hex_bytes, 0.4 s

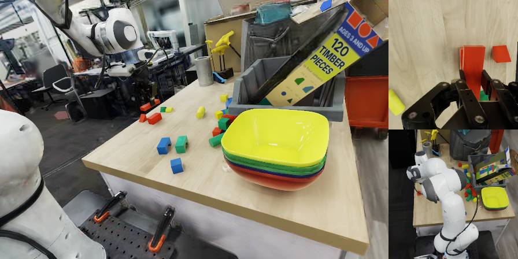R -245 264 790, 1 100 0, -79 1 61, 29. Camera 356, -9 48 87, 98 19 0

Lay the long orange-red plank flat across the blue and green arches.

7FD8007FA800800800FFF
